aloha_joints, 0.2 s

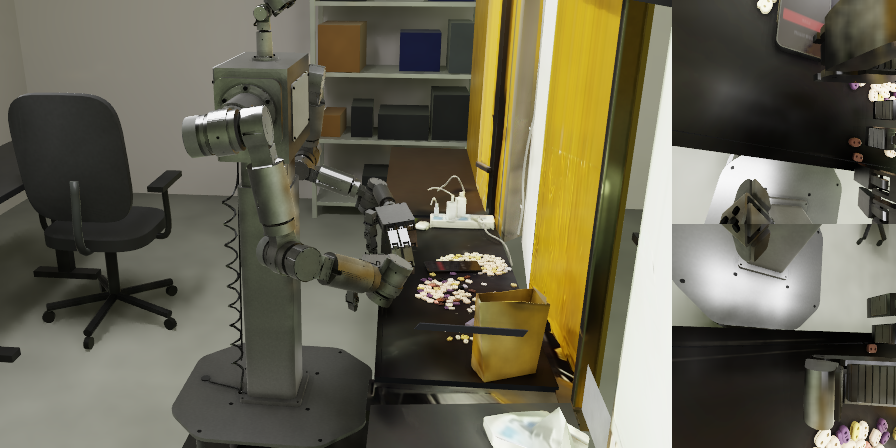R joints -80 92 -135 56 110 -53 61, 266 -27 11, -23 12 -97, -47 -88 0, 124, tips -60 -28 152, -100 -166 147, -80 -192 142, -6 -90 64. L joints -80 -74 -86 83 -102 -67 -68, 315 166 40, -16 2 -99, 69 -72 -13, 123, tips -62 50 146, -91 186 128, -72 216 121, -11 105 31. Torso joints 61. Base. Camera 396 -1788 856, -11 93 -34, 99 12 0
[-1.396, -1.290, -1.493, 1.444, -1.772, -1.175, -1.191, 0.95, -0.062, 0.050, 0.146, -0.091, 0.186, 0.128, -0.072, 0.216, 0.121, -0.011, 0.105, 0.031, -1.393, 1.614, -2.360, 0.973, 1.928, -0.920, 1.065, 1.00, -0.060, -0.028, 0.152, -0.100, -0.166, 0.147, -0.080, -0.192, 0.142, -0.006, -0.090, 0.064, 0.061, 0.000, 0.000, 0.000]

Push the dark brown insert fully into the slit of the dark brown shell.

[-1.396, -1.291, -1.493, 1.438, -1.772, -1.176, -1.188, 0.96, -0.062, 0.050, 0.146, -0.091, 0.186, 0.128, -0.072, 0.216, 0.120, -0.011, 0.105, 0.031, -1.393, 1.614, -2.360, 0.973, 1.928, -0.920, 1.065, 1.00, -0.060, -0.028, 0.152, -0.100, -0.166, 0.147, -0.080, -0.193, 0.141, -0.006, -0.090, 0.064, 0.061, 0.000, 0.000, 0.000]
